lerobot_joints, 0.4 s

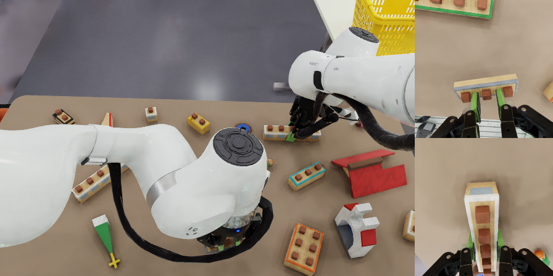R joints 12 29 -3 -102 23 131 86, 647 -243 19, -1 27 -96, -100 0 1, 32. L joints -39 8 -20 -124 5 132 -76, 292 -63 69, 0 0 -100, 28 -96 0, 27. Camera 12 -32 778, 62 3 -78, 4 -100 0
{"right_j1.pos": 12.0, "right_j2.pos": 28.6, "right_j3.pos": -2.8, "right_j4.pos": -101.8, "right_j5.pos": 22.6, "right_j6.pos": 131.2, "right_j7.pos": 86.0, "right_grip.pos": 37, "left_j1.pos": -38.6, "left_j2.pos": 8.2, "left_j3.pos": -19.6, "left_j4.pos": -123.7, "left_j5.pos": 4.7, "left_j6.pos": 132.5, "left_j7.pos": -76.1, "left_grip.pos": 31}

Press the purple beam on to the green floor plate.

{"right_j1.pos": 12.0, "right_j2.pos": 28.8, "right_j3.pos": -2.9, "right_j4.pos": -101.6, "right_j5.pos": 22.5, "right_j6.pos": 131.2, "right_j7.pos": 86.0, "right_grip.pos": 5, "left_j1.pos": -38.6, "left_j2.pos": 8.4, "left_j3.pos": -19.7, "left_j4.pos": -123.2, "left_j5.pos": 4.9, "left_j6.pos": 131.9, "left_j7.pos": -75.8, "left_grip.pos": 33}
